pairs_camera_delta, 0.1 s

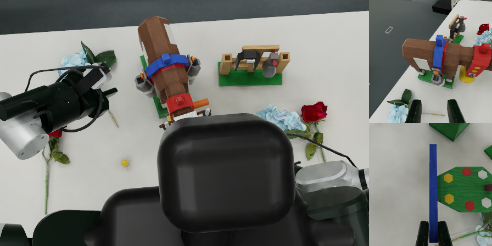R 198 126 1060, -43 -14 89, 54 -83 13, 10. L -184 -86 864, 55 -38 74, 58 81 -3, 31. Camera 1192, 0 -22 -98

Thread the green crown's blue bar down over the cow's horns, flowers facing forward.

R: position x=-1 y=-59 z=-31 rotation rx=+7.2 ry=+1.1 rz=-3.7 grip=-10 | L: position x=+33 y=-44 z=-38 rotation rx=+8.7 ry=+0.9 rz=+3.5 grip=-1
